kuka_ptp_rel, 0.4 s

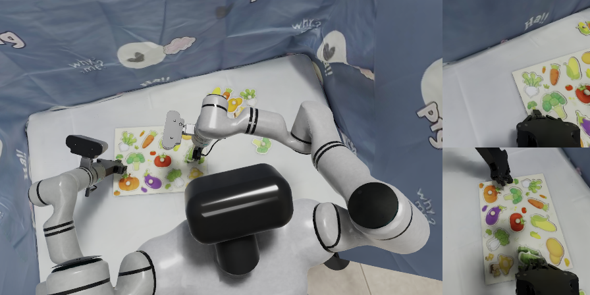R joints 61 119 -121 -76 -134 -86 176, 297 36 41, 7 19 -98, 94 -33 0, 12. L joints 0 -108 83 100 139 81 -150, 321 287 15, 36 -20 -91, -50 -87 0, 1. Camera 39 17 950, 26 -7 -96, -24 -97 0

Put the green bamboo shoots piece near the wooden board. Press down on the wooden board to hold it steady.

R: PTP_REL {A1 3.47, A2 -0.39, A3 -4.16, A4 3.83, A5 3.23, A6 4.61, A7 2.82}
R: GRIP(0.0)
L: PTP_REL {A1 0.05, A2 1.08, A3 1.13, A4 -0.01, A5 -0.69, A6 -0.76, A7 -1.03}
L: GRIP(2.5)
